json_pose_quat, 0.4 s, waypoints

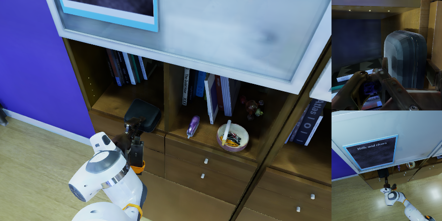R 756 263 30, 97 -15 -20, -20 4 -98, 56. Camera 238 -19 756, 63 23 -74, 33 -94 0
{"arm": {"position": [0.756, 0.263, 0.030], "rotation": [0.414, -0.503, 0.589, -0.478], "gripper": 0.056}}

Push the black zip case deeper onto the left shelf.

{"arm": {"position": [0.752, 0.263, 0.027], "rotation": [0.409, -0.507, 0.588, -0.480]}}
